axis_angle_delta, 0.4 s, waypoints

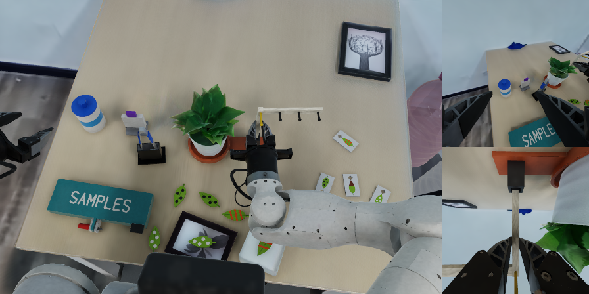R 502 -59 142, 98 13 -16, -13 99 0, 12. L 356 415 285, 77 -29 -57, -34 -94 1, 80. Camera 20 -25 988, 43 6 -90, 13 -99 0

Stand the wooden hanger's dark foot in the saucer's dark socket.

right position: 0.0 0.0 -0.2; rotation: -0.49 0.86 0.15 0.1; gripper: 0.0
